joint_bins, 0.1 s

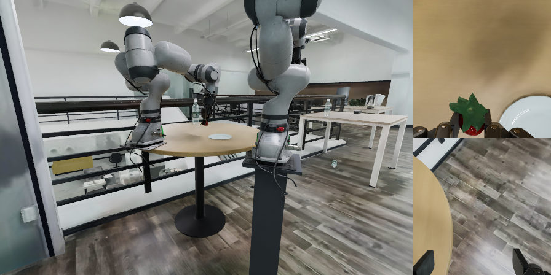R joints -1 -64 -9 -163 -7 126 -5, 346 -401 380, 46 0 -89, 1 -100 1, 89. L joints 19 -75 -83 -153 -70 92 -100, 163 64 115, -11 14 -98, 99 2 -11, 31. Camera -931 -408 300, 90 38 -23, 39 -92 0

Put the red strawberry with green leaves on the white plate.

128 128 128 128 128 128 128 255 145 130 122 141 127 130 131 0
